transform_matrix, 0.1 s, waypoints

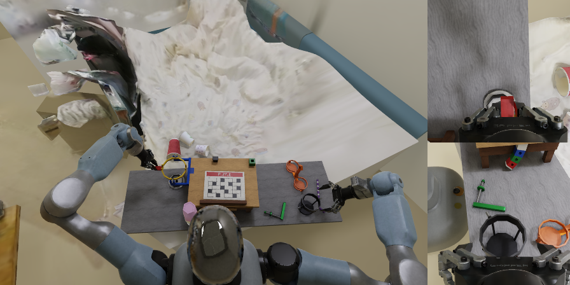R 285 -500 196, 12 56 -82, 98 -21 0, 103. L 497 280 217, -2 -27 -96, 100 -8 0, 22. Camera -92 0 1296, 56 -2 -83, -5 -100 -2
right matrix: 0.167 0.978 0.122 0.285 0.804 -0.207 0.558 -0.500 0.571 0.005 -0.821 0.196; gripper: 0.103
left matrix: 0.074 0.997 -0.017 0.497 0.960 -0.076 -0.270 0.280 -0.270 0.004 -0.963 0.217; gripper: 0.022

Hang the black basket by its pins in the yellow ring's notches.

right matrix: 0.164 0.979 0.117 0.285 0.802 -0.202 0.562 -0.500 0.574 0.002 -0.819 0.196; gripper: 0.104
left matrix: 0.071 0.997 -0.019 0.496 0.960 -0.073 -0.270 0.282 -0.271 0.001 -0.963 0.211; gripper: 0.000
